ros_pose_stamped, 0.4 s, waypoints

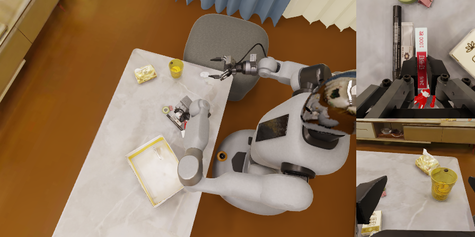R 381 -352 264, 95 14 -28, 14 -99 -1, 98. L 463 -106 50, 33 -9 -94, -47 -88 -8, 13. Camera 361 324 1360, 8 -30 -95, -96 -29 1
right_pose: {position: {x: 0.3805, y: -0.3522, z: 0.2638}, orientation: {x: -0.797, y: -0.055, z: -0.599, w: 0.046}}
right_gripper: {position: 0.0984}
left_pose: {position: {x: 0.4630, y: -0.1063, z: 0.0498}, orientation: {x: 0.954, y: -0.246, z: 0.172, w: 0.001}}
left_gripper: {position: 0.0131}

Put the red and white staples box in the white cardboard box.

right_pose: {position: {x: 0.3805, y: -0.3521, z: 0.2638}, orientation: {x: -0.797, y: -0.056, z: -0.599, w: 0.046}}
left_pose: {position: {x: 0.4758, y: -0.0446, z: 0.1593}, orientation: {x: 0.959, y: -0.207, z: 0.196, w: -0.004}}
left_gripper: {position: 0.0000}
